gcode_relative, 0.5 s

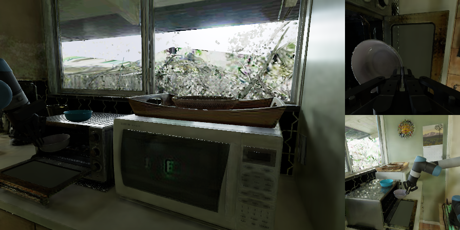R 405 167 207, 38 4 -92, -92 -11 -39, 3. Camera 32 -601 428, 86 48 -16, 49 -87 1

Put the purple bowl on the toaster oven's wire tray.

G91 G1 X65.8 Y7.9 Z-3.8 A0.0 B0.0 C0.0 S0.0
